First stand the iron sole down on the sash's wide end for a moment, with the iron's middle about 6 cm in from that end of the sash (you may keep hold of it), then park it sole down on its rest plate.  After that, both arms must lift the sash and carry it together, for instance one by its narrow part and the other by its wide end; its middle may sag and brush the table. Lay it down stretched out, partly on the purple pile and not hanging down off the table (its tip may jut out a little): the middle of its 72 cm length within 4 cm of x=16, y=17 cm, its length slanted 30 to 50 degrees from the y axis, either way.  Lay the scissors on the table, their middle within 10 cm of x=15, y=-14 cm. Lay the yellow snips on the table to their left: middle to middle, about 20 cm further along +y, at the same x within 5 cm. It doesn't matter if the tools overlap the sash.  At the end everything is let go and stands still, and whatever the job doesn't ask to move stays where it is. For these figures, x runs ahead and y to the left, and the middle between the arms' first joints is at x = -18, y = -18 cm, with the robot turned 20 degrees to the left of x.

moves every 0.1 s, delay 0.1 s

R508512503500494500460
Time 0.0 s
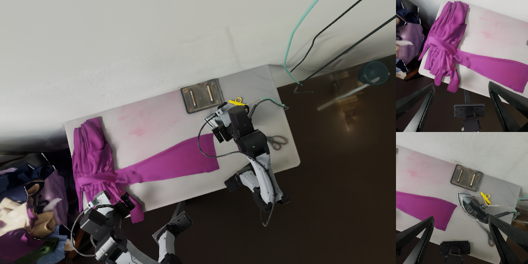C583 R526729291472587540581499559098 L417732210474590534580501559098

R516525505499487499460
R518530505499484499468
R516529504500479500488
R512527504502474501494
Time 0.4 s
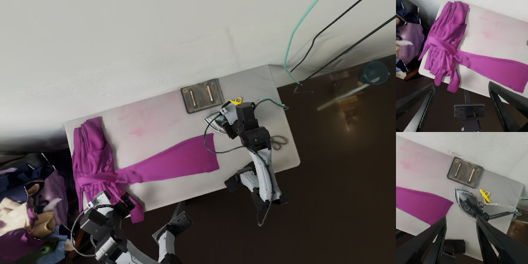C583 R534739293472590534576499565048 L417732210474590534580501559098

R510525503502475502500
R512527504502474502500
R512530504501473502500
R511530504500475502500
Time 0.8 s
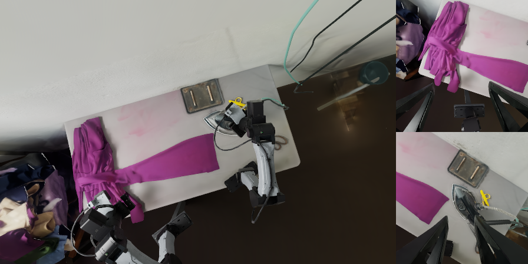C583 R539746295467590529563498577048 L417732210474590534580501559098

R511533504500474502500
R510531503500475502500
R511530502500476502500
R505520499500482503500
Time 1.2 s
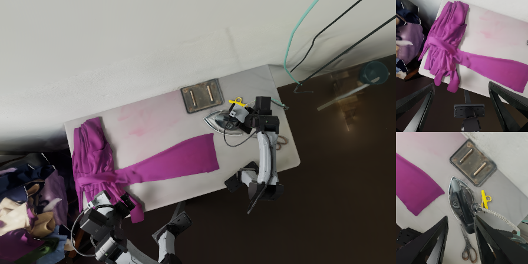C583 R546757297463590521546499589048 L417732210474590534580501559098

R503516498500484503500
R501514497499486503500
R502516496497488503500
R502516495496489503500
